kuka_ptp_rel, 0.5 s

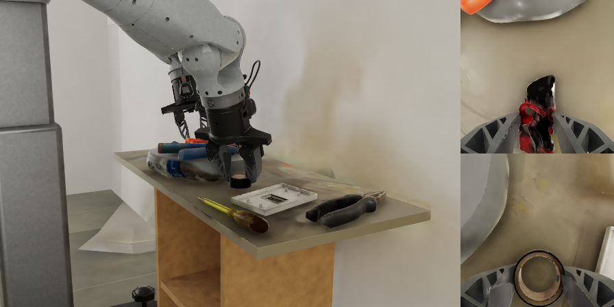R joints -96 -69 69 -80 4 43 14, 327 -181 24, 31 16 -94, 48 -88 1, 39. L joints 53 -62 -27 -39 27 -25 -46, 414 206 32, 3 -35 -94, -90 40 -18, 28. Camera -92 -944 247, 46 87 -20, 89 -46 0

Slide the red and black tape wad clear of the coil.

R: PTP_REL {A1 0.47, A2 -0.51, A3 -0.23, A4 1.33, A5 -0.28, A6 -0.63, A7 -0.25}
R: GRIP(51.1)
L: PTP_REL {A1 0.13, A2 1.68, A3 3.45, A4 2.75, A5 5.31, A6 -10.69, A7 4.58}
L: GRIP(0.0)
